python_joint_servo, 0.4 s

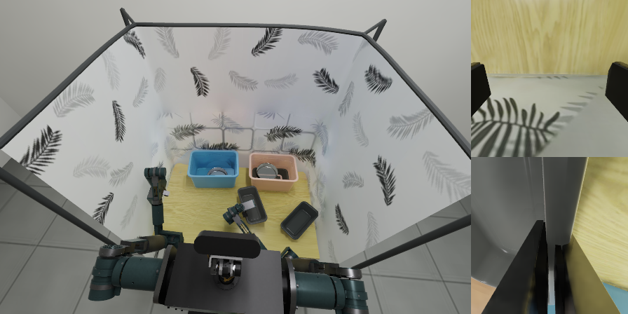R joints -78 113 46 -85 150 -95 18, 449 -45 101, 43 -9 -90, -33 91 -25, 2. L joints -112 -103 91 -113 17 133 96, 429 431 173, 3 1 -100, -100 -2 -3, 80. Camera -96 -26 1281, 62 4 -78, 8 -100 1
right.servo_j([-1.360, 1.973, 0.801, -1.487, 2.624, -1.656, 0.317])
right.gripper.move(0.002)
left.servo_j([-1.962, -1.801, 1.583, -1.966, 0.305, 2.319, 1.675])
left.gripper.move(0.080)

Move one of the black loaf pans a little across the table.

right.servo_j([-1.234, 1.983, 0.682, -1.192, 2.646, -1.673, 0.857])
right.gripper.move(0.000)
left.servo_j([-1.963, -1.797, 1.581, -1.970, 0.304, 2.321, 1.678])
left.gripper.move(0.079)
